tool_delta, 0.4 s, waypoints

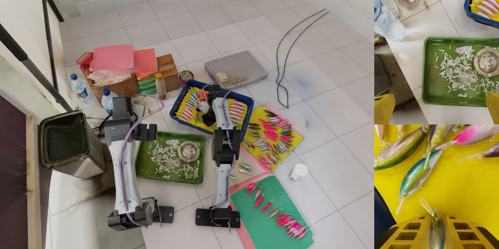R 130 916 544, -9 99 8, 69 0 72, 14. L -182 686 364, 1 89 45, 100 1 -5, 94. Camera 994, 1 87 50, 100 -1 0

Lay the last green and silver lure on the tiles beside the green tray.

R501495433497502496495 L500500500500500500501
